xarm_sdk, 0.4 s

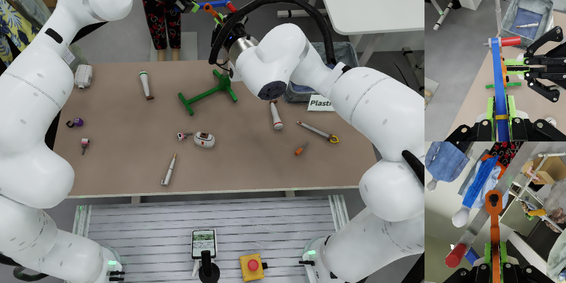R 623 -52 396, 93 31 -22, -38 72 -58, 11. L 606 26 464, 31 -59 -74, -89 -46 0, 17. Camera -140 -8 1093, 45 -1 -89, -4 -100 -1
right.set_servo_cartesian([622.5, -51.8, 395.6, -110.6, 51.7, -88.2])
right.set_gripper_position(108)
left.set_servo_cartesian([605.6, 26.3, 463.7, -180.0, -42.1, -62.6])
left.set_gripper_position(168)

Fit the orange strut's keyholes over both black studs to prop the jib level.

right.set_servo_cartesian([625.4, -49.0, 392.9, -109.3, 50.0, -87.3])
right.set_gripper_position(0)
left.set_servo_cartesian([603.3, 27.7, 455.1, -180.0, -45.9, -62.9])
left.set_gripper_position(0)
